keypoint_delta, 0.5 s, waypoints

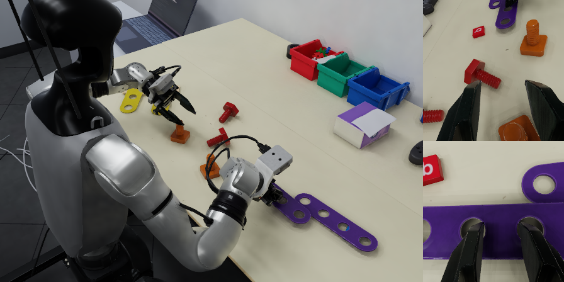R 141 681 662, 53 73 43, 58 5 -81, 32. L -64 622 870, 76 40 -50, -63 31 -71, 41. Camera 708, 0 63 78, 100 0 0

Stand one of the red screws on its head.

R490502446512502479477499531 L527486490464549514485525488
